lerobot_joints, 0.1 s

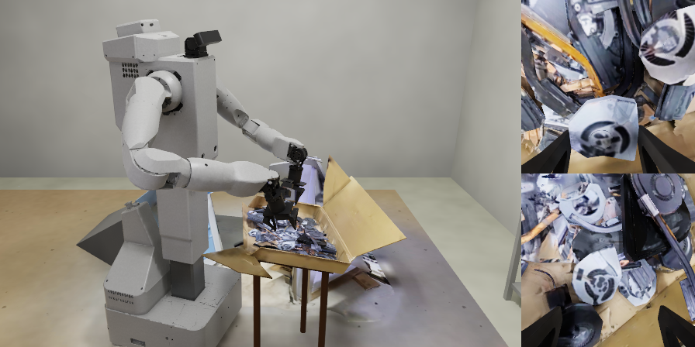R joints -56 -59 83 107 -13 -38 40, 521 -174 140, 21 29 -93, 98 -4 21, 76. L joints 23 44 -46 -106 -31 42 87, 445 150 101, -11 -18 -98, -99 2 11, 52. Camera 961 -1655 914, -32 88 -34, 94 34 0
{"right_j1.pos": -55.9, "right_j2.pos": -59.0, "right_j3.pos": 83.4, "right_j4.pos": 107.3, "right_j5.pos": -13.0, "right_j6.pos": -38.2, "right_j7.pos": 40.2, "right_grip.pos": 85, "left_j1.pos": 22.7, "left_j2.pos": 43.7, "left_j3.pos": -45.8, "left_j4.pos": -105.9, "left_j5.pos": -30.6, "left_j6.pos": 42.3, "left_j7.pos": 87.1, "left_grip.pos": 58}

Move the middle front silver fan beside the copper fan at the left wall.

{"right_j1.pos": -54.9, "right_j2.pos": -56.3, "right_j3.pos": 82.5, "right_j4.pos": 105.7, "right_j5.pos": -15.3, "right_j6.pos": -44.0, "right_j7.pos": 38.8, "right_grip.pos": 85, "left_j1.pos": 23.0, "left_j2.pos": 45.0, "left_j3.pos": -47.8, "left_j4.pos": -104.2, "left_j5.pos": -29.2, "left_j6.pos": 43.4, "left_j7.pos": 86.0, "left_grip.pos": 13}
